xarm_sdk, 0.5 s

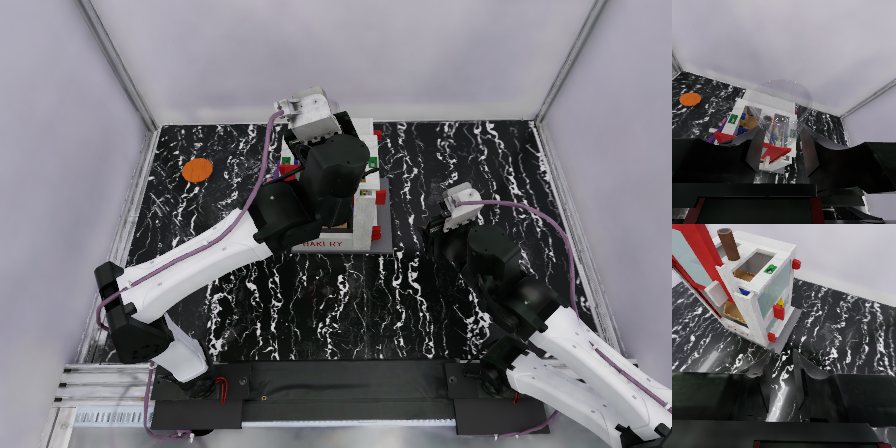R 244 -157 245, 89 39 -24, 40 -91 3, 26. L 315 25 417, 99 6 -10, 9 -94 32, 50. Camera -183 11 959, 52 1 -86, 0 -100 -1
right.set_servo_cartesian([243.8, -157.0, 245.4, 174.0, -75.9, 29.7])
right.set_gripper_position(256)
left.set_servo_cartesian([315.5, 24.9, 416.7, 108.1, -70.5, 76.2])
left.set_gripper_position(496)

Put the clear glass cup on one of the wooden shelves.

right.set_servo_cartesian([244.6, -157.0, 246.3, 173.9, -76.2, 29.9])
right.set_gripper_position(259)
left.set_servo_cartesian([263.9, -26.5, 384.2, 100.1, -68.5, 66.1])
left.set_gripper_position(84)
